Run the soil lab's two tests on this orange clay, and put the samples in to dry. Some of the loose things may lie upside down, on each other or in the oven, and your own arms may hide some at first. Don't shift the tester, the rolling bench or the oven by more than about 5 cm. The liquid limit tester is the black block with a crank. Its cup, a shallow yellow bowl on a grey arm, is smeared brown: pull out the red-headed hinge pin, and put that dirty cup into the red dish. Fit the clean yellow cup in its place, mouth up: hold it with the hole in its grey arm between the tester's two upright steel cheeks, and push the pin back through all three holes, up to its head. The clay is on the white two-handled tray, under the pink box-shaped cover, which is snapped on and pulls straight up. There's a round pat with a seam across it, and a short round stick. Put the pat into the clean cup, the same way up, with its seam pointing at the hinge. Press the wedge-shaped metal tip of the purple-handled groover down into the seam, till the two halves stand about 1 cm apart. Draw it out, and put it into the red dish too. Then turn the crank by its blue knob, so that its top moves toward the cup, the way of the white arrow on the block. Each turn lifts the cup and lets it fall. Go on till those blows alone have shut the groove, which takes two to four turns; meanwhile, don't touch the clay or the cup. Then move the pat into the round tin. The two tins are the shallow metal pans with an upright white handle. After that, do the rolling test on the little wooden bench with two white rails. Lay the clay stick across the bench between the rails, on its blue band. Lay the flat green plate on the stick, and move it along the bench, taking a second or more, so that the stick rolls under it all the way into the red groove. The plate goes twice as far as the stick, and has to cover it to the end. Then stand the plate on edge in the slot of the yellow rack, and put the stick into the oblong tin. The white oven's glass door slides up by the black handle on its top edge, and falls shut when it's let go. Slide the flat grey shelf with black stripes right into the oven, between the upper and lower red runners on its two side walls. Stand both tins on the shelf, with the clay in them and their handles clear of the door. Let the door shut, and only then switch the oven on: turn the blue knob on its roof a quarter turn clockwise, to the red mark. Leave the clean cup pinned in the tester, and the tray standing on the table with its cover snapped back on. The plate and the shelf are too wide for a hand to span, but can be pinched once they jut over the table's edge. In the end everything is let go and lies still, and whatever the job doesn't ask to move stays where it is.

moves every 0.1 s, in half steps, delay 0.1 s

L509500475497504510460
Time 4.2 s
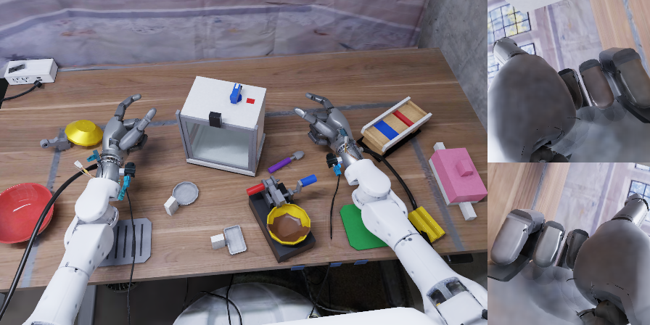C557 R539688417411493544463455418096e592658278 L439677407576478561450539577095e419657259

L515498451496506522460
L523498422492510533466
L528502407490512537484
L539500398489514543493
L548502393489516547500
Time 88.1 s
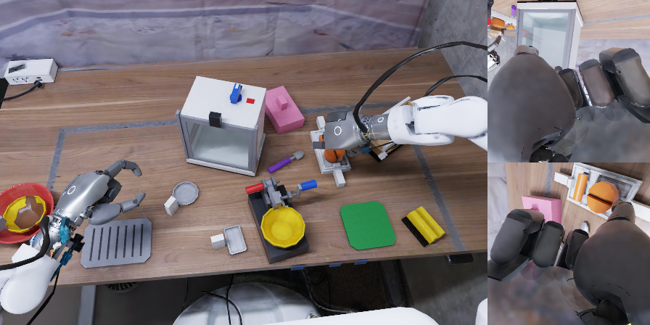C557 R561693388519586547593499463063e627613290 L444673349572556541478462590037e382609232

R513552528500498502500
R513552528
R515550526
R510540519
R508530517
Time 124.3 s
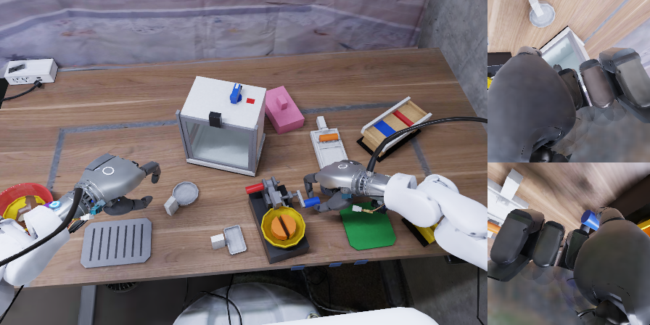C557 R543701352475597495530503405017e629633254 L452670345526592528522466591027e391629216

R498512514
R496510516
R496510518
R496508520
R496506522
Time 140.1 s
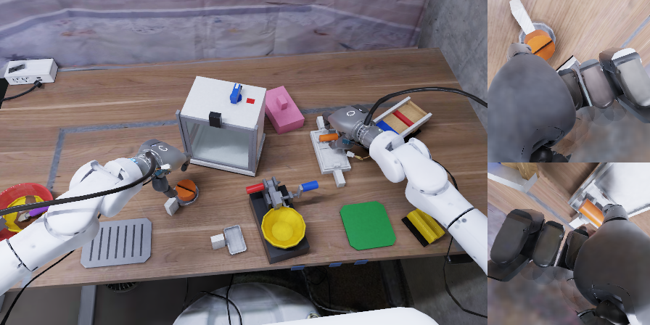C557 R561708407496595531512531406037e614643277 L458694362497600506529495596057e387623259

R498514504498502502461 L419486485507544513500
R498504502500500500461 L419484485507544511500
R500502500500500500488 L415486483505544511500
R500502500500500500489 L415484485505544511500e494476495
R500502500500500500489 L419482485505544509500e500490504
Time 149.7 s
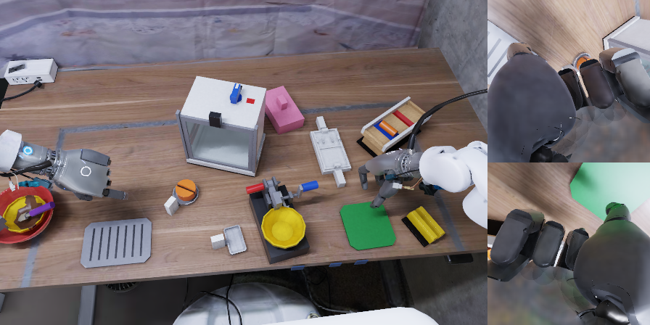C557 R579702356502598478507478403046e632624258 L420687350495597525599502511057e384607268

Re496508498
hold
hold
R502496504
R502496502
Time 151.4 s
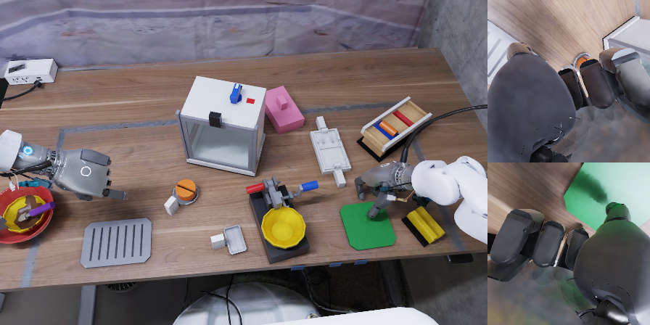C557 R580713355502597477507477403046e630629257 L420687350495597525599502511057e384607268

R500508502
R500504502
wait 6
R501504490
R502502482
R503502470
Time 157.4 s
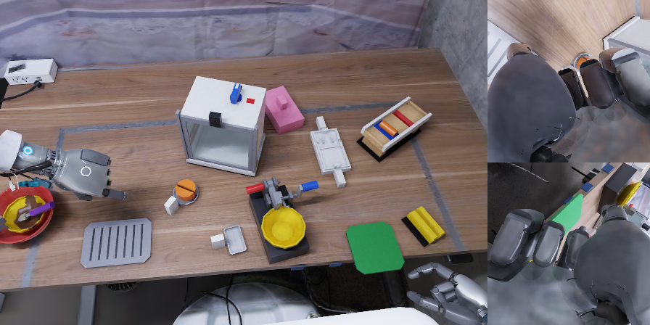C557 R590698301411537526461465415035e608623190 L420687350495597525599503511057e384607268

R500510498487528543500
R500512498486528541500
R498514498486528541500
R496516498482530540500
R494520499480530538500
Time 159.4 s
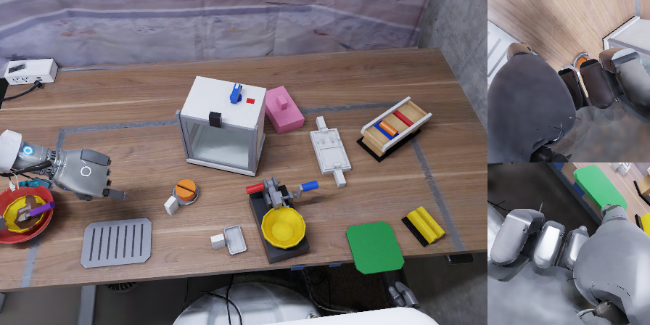C557 R588718305461499592501400500035e594623181 L420687350495597525599503511057e384607268

R502500504
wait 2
R496500518
R491500531
R483496544
R476496550
R476494550
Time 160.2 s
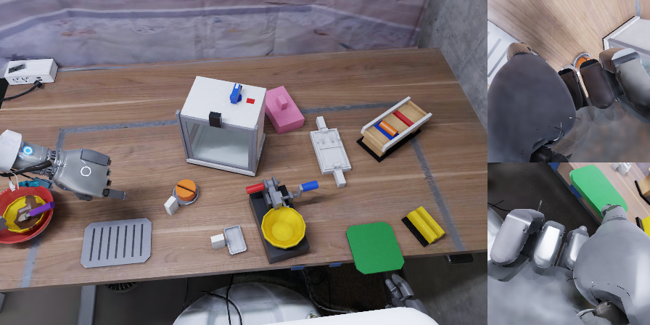C557 R587719312461500592500400501035e594627183 L420687350495597525599503511057e384607268

R479494546502500500500
R482496536
R485496531
R492498519500500500465
R495498510500500500465
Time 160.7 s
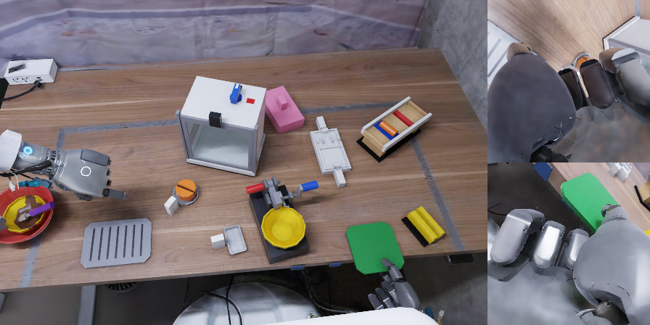C557 R583718319462500592500400500021e594632187 L420687350495597525599503511057e384607268

R498498502500500500494
hold
hold
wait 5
R500478500
R500454500
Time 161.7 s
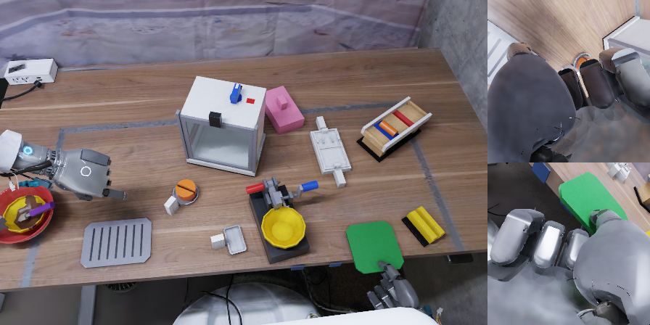C557 R583717319462500592501400500004e595632187 L420687350495597525599503511057e384607268

R504426515500496500500
R509414527500492498500
R520420571502490498500
R527434602502490498500
R535438626504490496500
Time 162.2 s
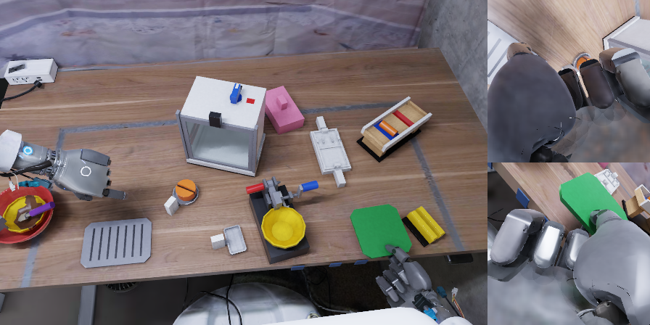C557 R584702327457501590501400502004e602629190 L420687350495597525599503511057e384607268

R536444633504492496500
R538450633504492498500
R536450633504492498500
R540454635504494498500
R538454635504494498500
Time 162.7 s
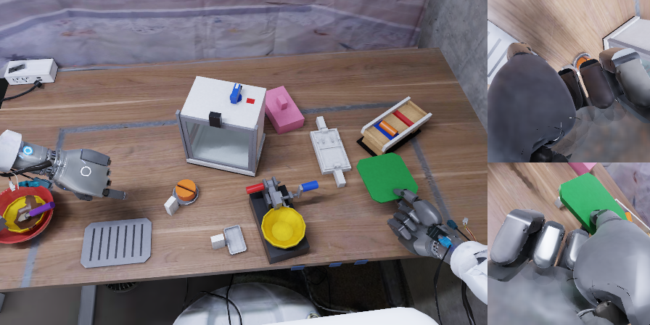C557 R592691358450501587500400501004e616639215 L420687350495597525599503511057e384607268

R536460633502492498500
R534464630502492500500
R532488614502490500500
R526510595502490500500
R516538556500494500500
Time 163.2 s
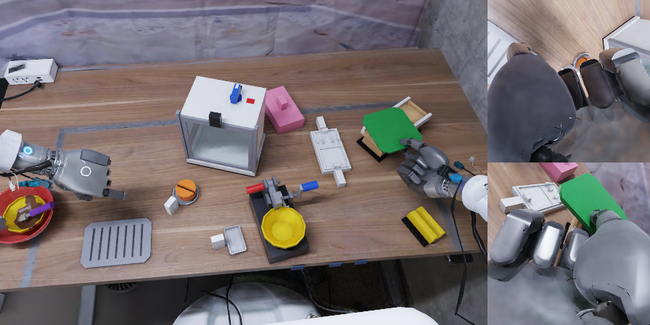C557 R599685387443500582500400500004e625639244 L420687350495597525599503511057e384607268

R507550527
R499536506
R500512502
R502496504
R504496504
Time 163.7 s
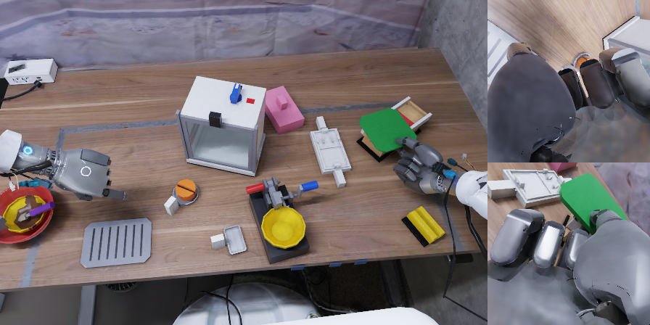C557 R600692392441500581500400500004e625639252 L420687350495597525599503511057e384607268

R504496504
R502496504
R502496504
R502496504
R502496502
R502498502
R502498502
R502498502
R502498502
R502498502
R502498502
R502498502
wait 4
R502510500500498498500
R502520502
R500526500
R498524500
R498518500
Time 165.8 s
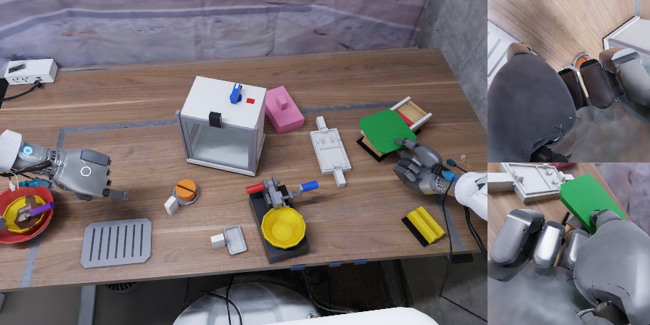C557 R601695392441500581499400500004e624640253 L420687350495597525599502511057e384607268

R498514500
R498508500
R500504498
hold
hold
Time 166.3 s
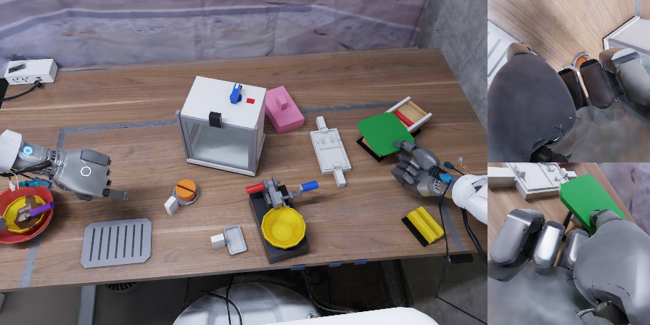C557 R601698392441500581499400500004e624640254 L420687350495597525599502511057e384607268

R500504500
R500506500
R498504498
R498504498
R498504498
R498504498
R498504498
R498504498
R498504498
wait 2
R506502503
R511502507
R519502514
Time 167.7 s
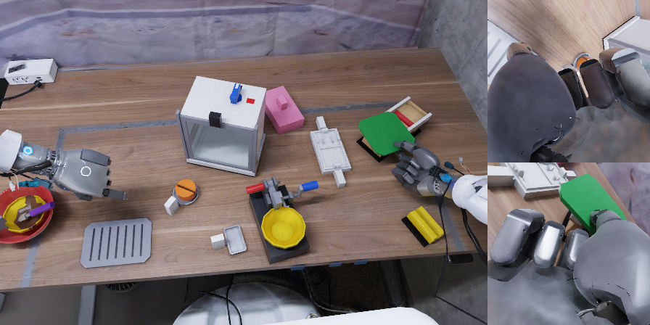C557 R602698393441500581500400499004e624640254 L420687350495597525599502511057e384607268

R524502517
R528502519
R532502522
R536502524
R538502524
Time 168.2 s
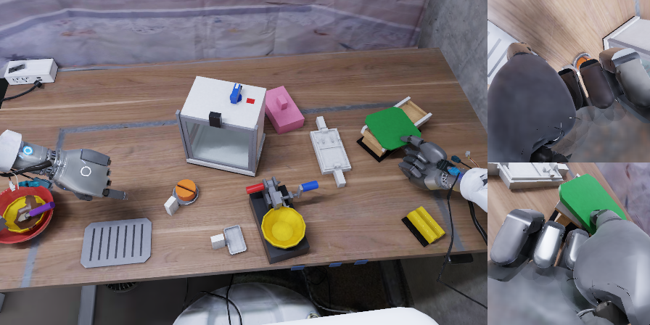C557 R607698398441499581500400499004e624639260 L420687350495597525599502511057e384607268

R538502524
R538502524
R538502524
R540502524
R540502524
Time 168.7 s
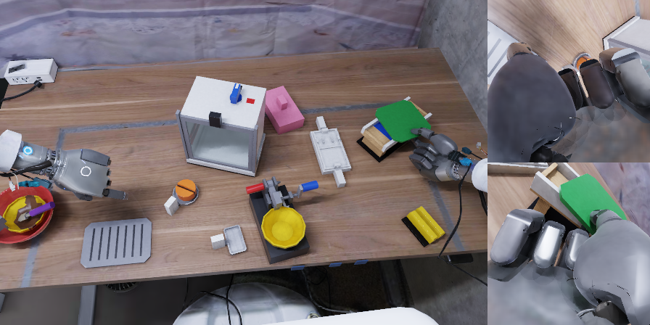C557 R616698404441499581500400499004e624636269 L420687350495597525599502511057e384607268

R538502524
R536502524
R536502524
R534502520
R530502517
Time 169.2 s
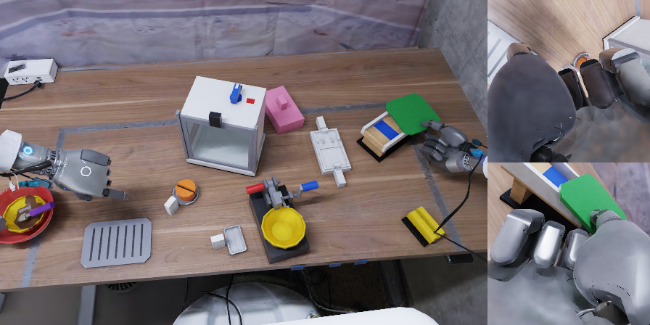C557 R624698410441499581500400499004e622633280 L420687350495597525599502511057e384607268

R525502515
R521502512
R509500507
R504498504
hold
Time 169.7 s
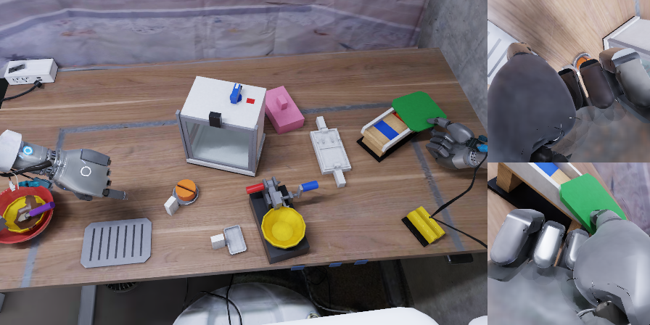C557 R628698412441500581499400500004e620630287 L420687350495597525599502511057e384607268

hold
hold
hold
R500476500500498500500
R500452498
R501436474510498485500
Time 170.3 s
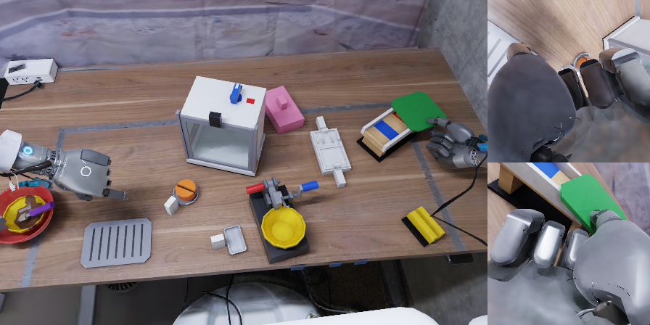C557 R628696412440501580499400501004e621629284 L420687350495597525599502511057e384607268

R497440449515498471500
R487462416516496462500
R482468406519496458500
R483474400519494454500
R485478400519494454500
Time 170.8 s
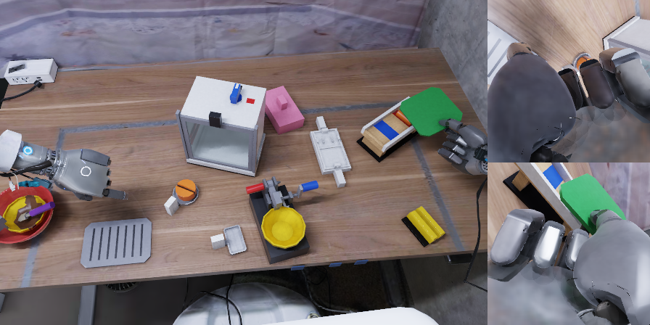C557 R627684398440507580471405486004e630629256 L420687350495597525599502511057e384607268

R485484400521496456500
R485488400521498456500
R483494400521498456500
R482494404521496456500
R484500404519496456500
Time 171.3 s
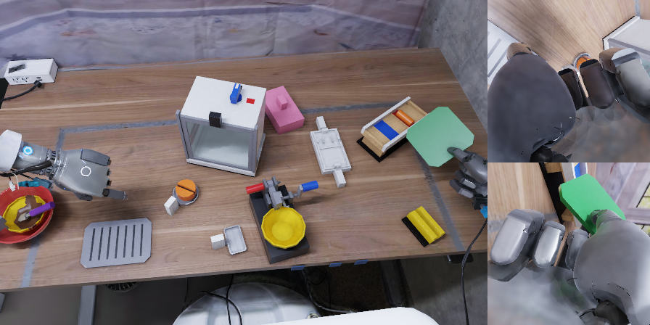C557 R625679373443516581433433467004e628628224 L420687350495597525599502511057e384607268

R484506404519496456500
R483514402519496456500
R483520402519498458500
R486526404519498458500
R488530406519498458500
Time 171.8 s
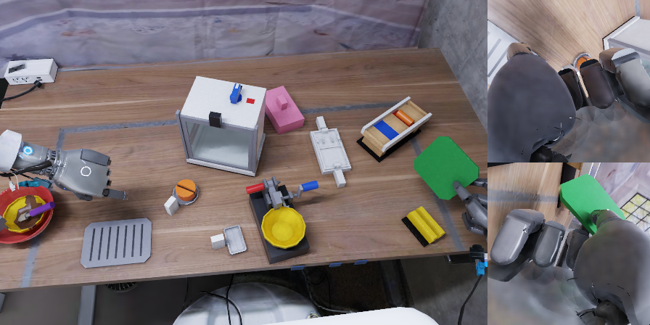C557 R622680352448522583416469456004e622627208 L420687350495597525599502511057e384607268

R491534417516498464500
R494536425514500467500
R499540452508500479500
R499544472505500489500
R501526490505500494500
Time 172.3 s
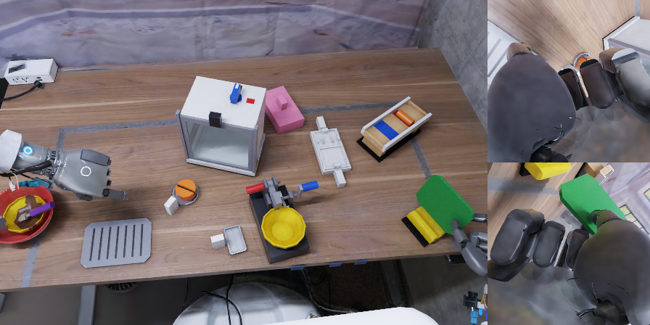C557 R620689335454526585412499452004e614631201 L420687350495597525599502511057e384607268

R502510498
R502496502
R502494502
R502494502
R500494502
R502494502
R502496502
R502496502
R500494502
R500494502
R502496500
R502496500
R502496500
R502496500
R502496502
R500496502
R500496500
hold
R502496502
R502496502
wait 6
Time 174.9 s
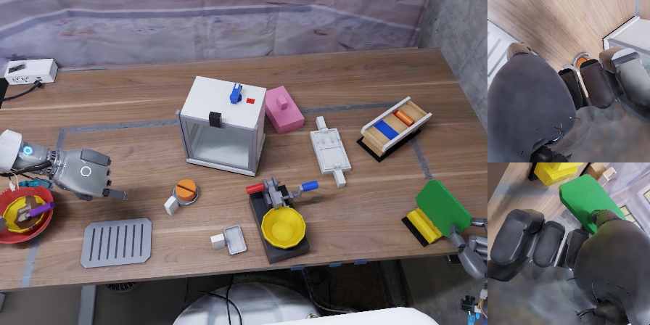C557 R620691334454526585412501453004e612634202 L420687350495597525599502511057e384607268

hold
R500506500
R500512502500500502500
R500516502498498504500
R498516502
R498514500
R498516500
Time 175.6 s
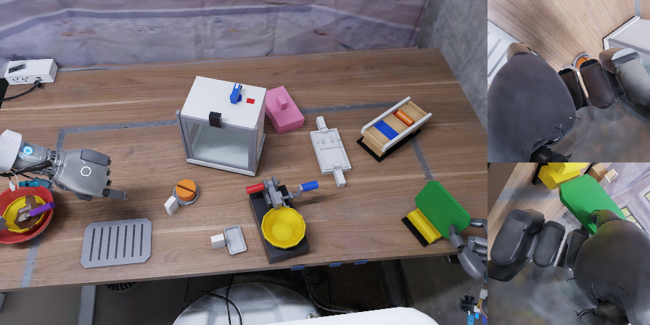C557 R620693335453526585412499452004e612635204 L420687350495597525599502511057e384607268

R498518500
R498516500
R496518500
R498522498
R500522498
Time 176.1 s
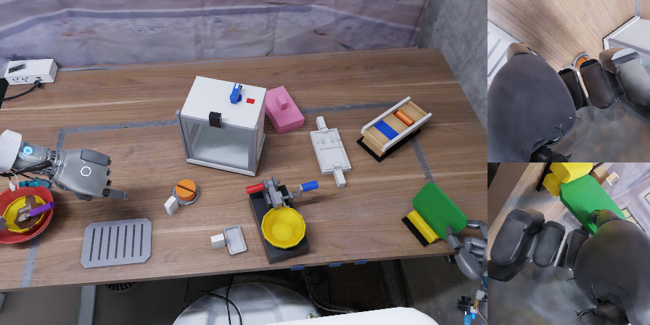C557 R620696335453525585412499452004e611637205 L420687350495597525599502511057e384607268

R500516500
R498516500
R498516500
R498518500
R498510500
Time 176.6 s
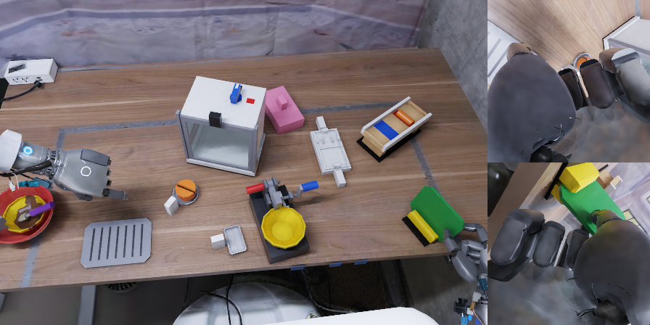C557 R620700335453526585412499452004e610640207 L420687350495597525599502511058e384607268

R498506500
hold
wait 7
R500500500500500502529
R500500500500500502529
R500500498500500500518
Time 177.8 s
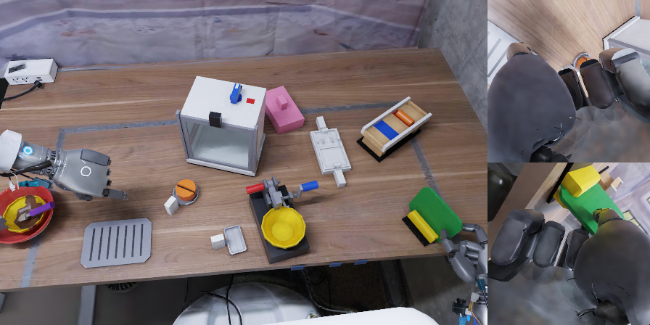C557 R620701335453525585412499452017e610640207 L420687350495597525599502511058e384607268

hold
hold
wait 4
R515494473
R530486449
R531466435494490495526
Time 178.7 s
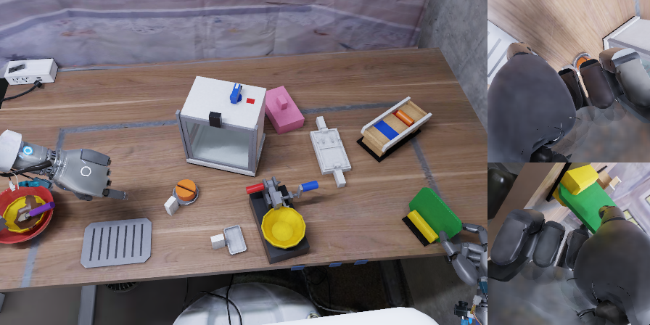C557 R621700332453525585413499451026e611638206 L420687350495597525599502511058e384607268

R521448436491482491526
R497422457488468483514
R474414479482460478500
R446418514487458468500
R425432538494460463500
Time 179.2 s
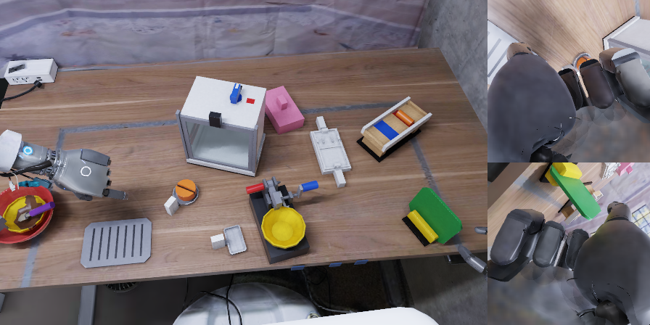C557 R621685322439540569426503433051e622618200 L420687350495597525599502511058e384607268

R406456564504468464500
R400474584512476463500
R393488593518480466500
R391492597522482468500
R393502597523486470500
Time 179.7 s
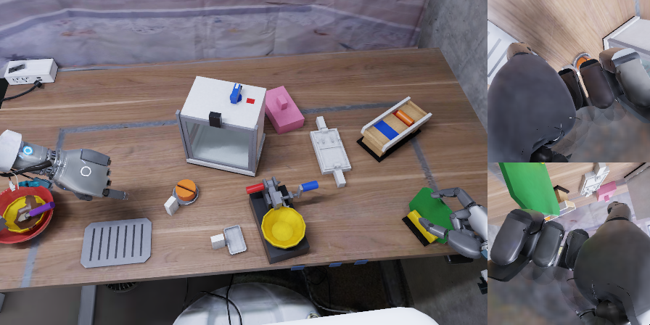C557 R598679339441557558449529419051e628614208 L420687350495597525599502511058e384607268

R395508599523488470500
R395512599523488470500
R393510599523488470500
R396512601521490470500
R398512602519490470500
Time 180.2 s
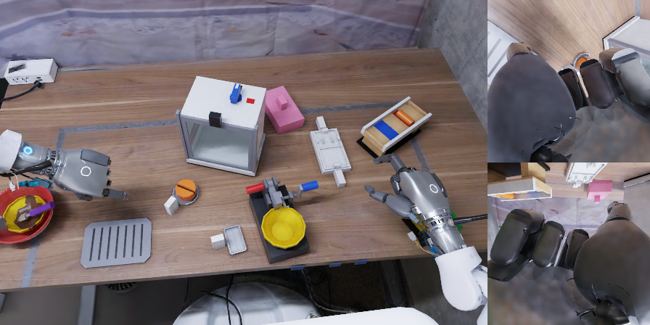C557 R574683362452561564469556423051e628630228 L420687350495597525599502511058e384607268

R398510604515488469500
R400510604512488467500
R406504608508488463500
R407502611504488462500
R411494613496490459500
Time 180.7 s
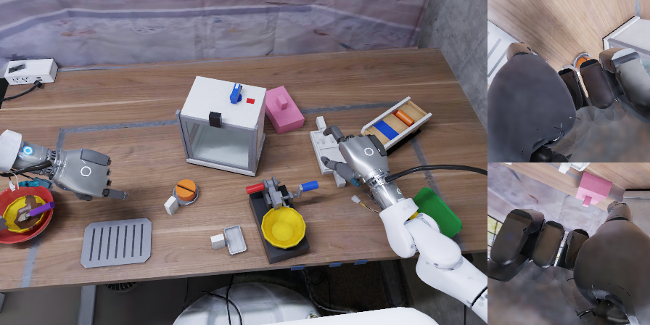C557 R548688390468569565500568427051e620643256 L420687350495597525599502511058e384607268

R415490613489490457500
R426478605482490458500
R439474598478494459500
R450470589474496461500
R455470584470496461500
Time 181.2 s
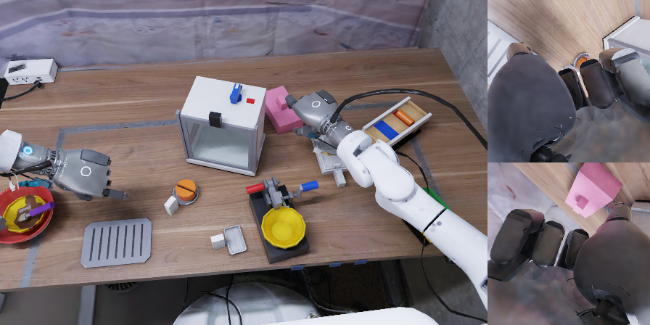C557 R534690411492587549525550417051e609644283 L420687350495597525599502511058e384607268

R463466580470498463500
R463466578470498463500
R468472575470498465500
R472474571471500467500
R486490559479500474500
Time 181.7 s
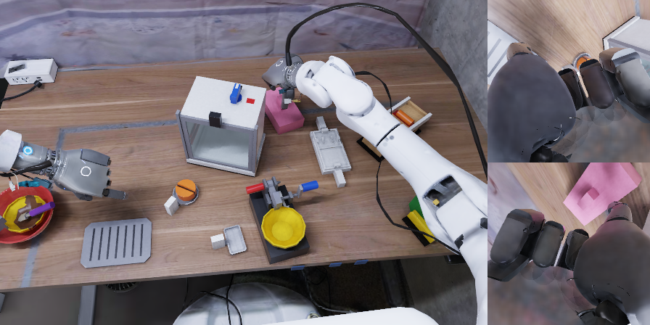C557 R525687427521595522538513408051e588631313 L420687350495597525599502511058e384607268

R493504546486500480500
R505508525491502489500
R505500509
R504494504
hold
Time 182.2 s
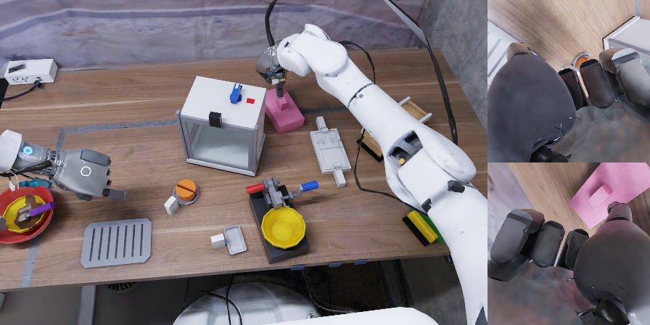C557 R524687434532594513538500408051e572619324 L420687350495597525599502511058e384607268

hold
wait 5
R506518503
R512534503
R522550504
R524560505
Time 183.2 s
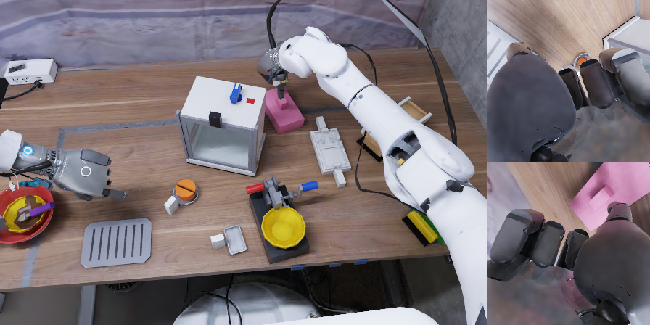C557 R525690435532594513538500408051e571619324 L420687350495597525599502511058e384607268

R524562505
R522558504
R518544504
R516532504
R508516503500500500460
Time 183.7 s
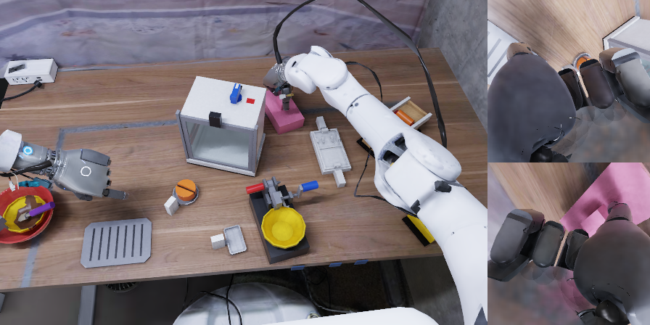C557 R529703437532594513538500408051e567620324 L420687350495597525599502511058e384607268

R504506502500500500460
R500498502502500500472
R500498502502500500472
R500500500500500500472
hold
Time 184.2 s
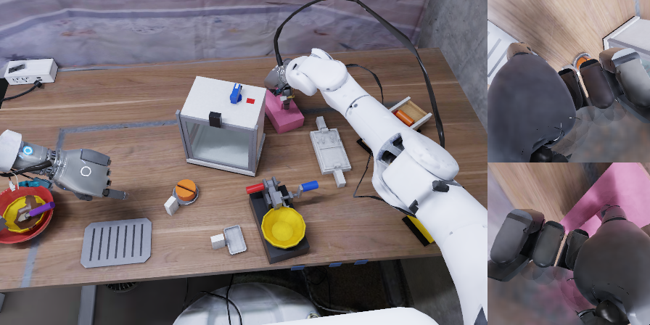C557 R530705437532594513538500408032e566620324 L420687350495597525599502511058e384607268

hold
hold
hold
R500474500
R502450500
R523442476502506500490
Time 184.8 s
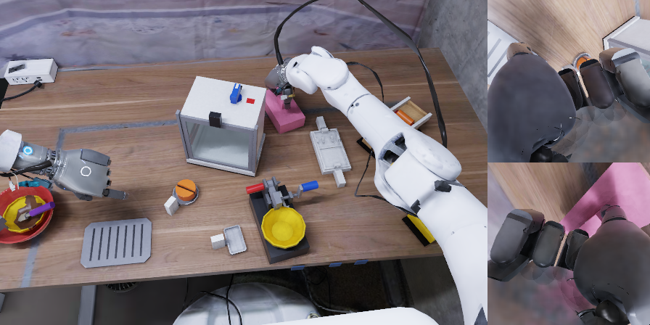C557 R530702436533594512538499408032e570620323 L420687350495597525599502511058e384607268

R546450449502512500490
R569468421500514502490
R577474406500514502490
R585478401500516502490
R583482398500516502490
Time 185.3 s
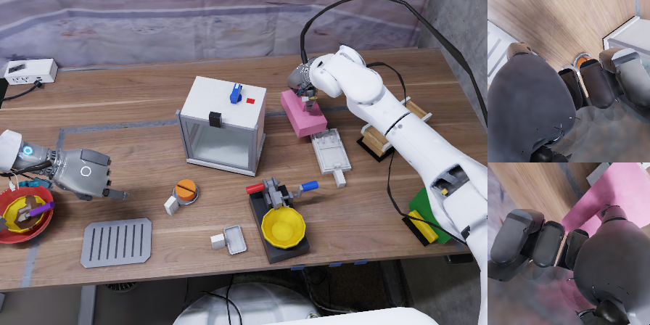C557 R546691421534594509527499404032e594629312 L420687350495597525599502511058e384607268

R576490408500516500490
R569494417500514500490
R547512441500508500490
R532528463500506500490
R512524481
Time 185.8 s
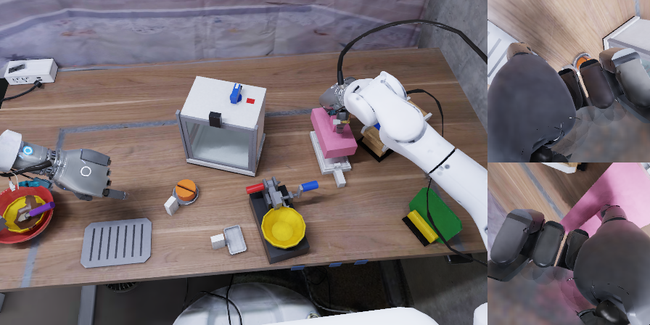C557 R562690403534594505516499401032e611632297 L420687350495597525599502511058e384607268

R505510490e508494497
Re506490501
hold
hold
hold
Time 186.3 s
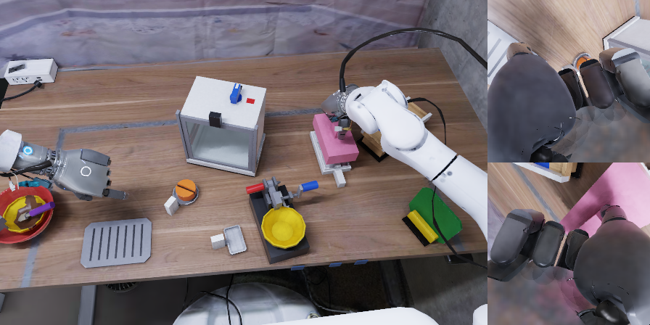C557 R564692401534594504515499401032e613632295 L420687350495597525599502511058e384607268

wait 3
R500506500
R498512500
R498516498
R500520496
R501522494500500498490
R500522496
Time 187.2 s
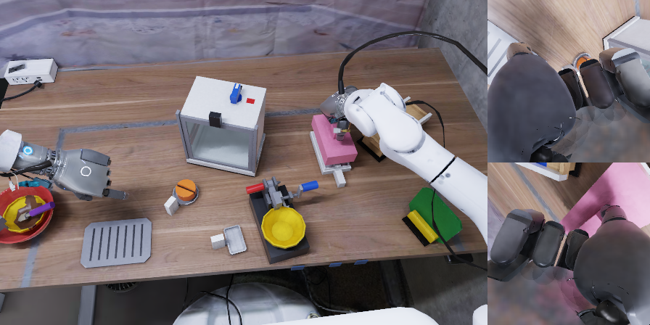C557 R563694401534594505515500401032e612632295 L420687350495597525599502511058e384607268

R498522496
R500520496
R502520496
R500520496
R500522498
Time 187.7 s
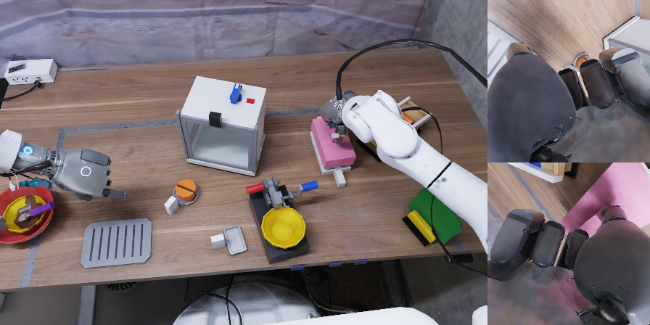C557 R563698401535594506515500401032e612634294 L420687350495597525599502511058e384607268

R500522498
R502520496
R503522494
R501516494
R500510496
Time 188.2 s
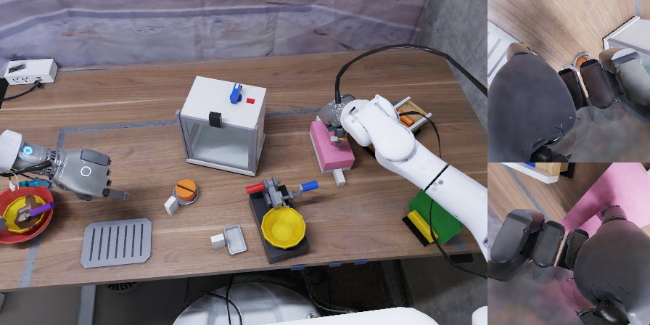C557 R563701401535594506515500401032e611635294 L420687350495597525599502511058e384607268

R500508496
R500508496
R500506496
R500506496
R500508496
R500508496
R500506496
R500506496
R500508496
R500506496
R500506496
R500506496
R500506496
R500506496
R500506496
R500506496
R500506496
R500498498
R502490500
R502484502
R501478506
R499480508
